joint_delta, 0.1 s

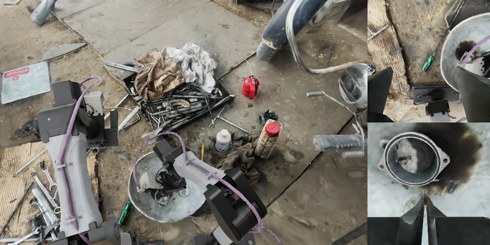R joints 33 89 53 -50 -18 -67, 204 -5 -8, -11 30 -95, 98 18 -5, 3. L joints 11 87 110 -87 6 11, 282 201 253, 46 -2 -89, -3 -100 1, 87. Camera -87 -28 852, 57 -4 -82, -10 -99 -2

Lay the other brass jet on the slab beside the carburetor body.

R500484522490496501497
